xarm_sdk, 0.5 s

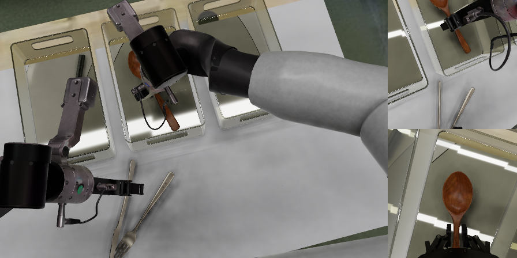R 480 47 33, 20 6 -98, 29 -96 0, 16. L 284 139 108, 2 -37 -93, -29 -89 34, 0. Camera 125 50 945, 27 -6 -96, -23 -97 0
right.set_servo_cartesian([480.2, 46.8, 33.1, -179.7, -11.9, 16.9])
right.set_gripper_position(197)
left.set_servo_cartesian([283.9, 139.4, 108.4, 159.7, -7.2, -15.5])
left.set_gripper_position(0)

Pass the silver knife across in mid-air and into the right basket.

right.set_servo_cartesian([477.9, 47.7, 43.5, -179.2, -12.2, 16.8])
right.set_gripper_position(378)
left.set_servo_cartesian([284.9, 138.2, 110.4, 159.7, -7.4, -15.6])
